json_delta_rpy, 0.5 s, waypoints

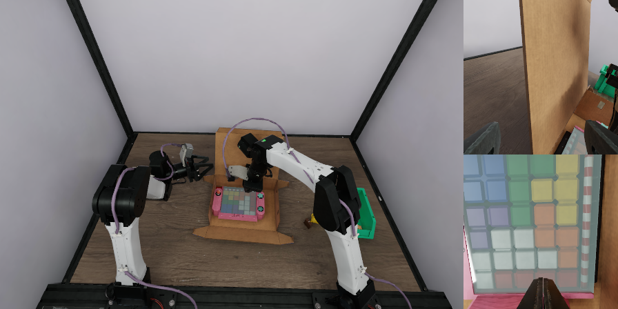R 355 -14 85, 0 21 -98, 100 -9 -2, 0. L 434 138 147, 40 -91 -3, -86 -39 34, 54. Camera -130 48 804, 68 0 -73, 2 -100 1

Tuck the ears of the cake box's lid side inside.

{"right": {"position": {"x": -3.9, "y": -6.1, "z": 42.0}, "rotation": {"roll": -0.8, "pitch": -0.3, "yaw": 0.2}}, "left": {"position": {"x": 2.9, "y": 7.3, "z": 3.1}, "rotation": {"roll": -0.4, "pitch": 1.6, "yaw": 2.7}}}
